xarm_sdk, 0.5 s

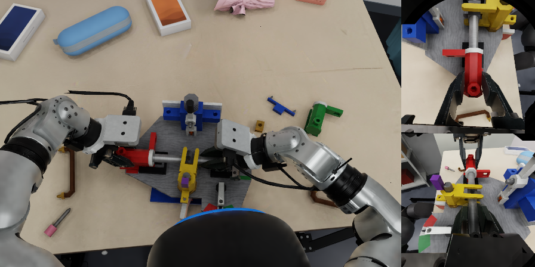R 287 -15 104, 16 85 -50, 98 -18 1, 16. L 312 128 100, -8 -50 -86, -99 17 -1, 28. Camera 37 23 696, 46 -5 -89, -11 -99 0
right.set_servo_cartesian([286.6, -14.7, 104.2, 179.2, -59.9, 80.6])
right.set_gripper_position(168)
left.set_servo_cartesian([312.1, 127.7, 100.3, -179.7, -30.2, -100.0])
left.set_gripper_position(298)

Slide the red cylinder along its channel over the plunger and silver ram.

right.set_servo_cartesian([286.7, -14.8, 104.1, 179.3, -59.9, 80.4])
right.set_gripper_position(0)
left.set_servo_cartesian([308.8, 110.0, 101.4, -179.6, -30.4, -100.5])
left.set_gripper_position(4)
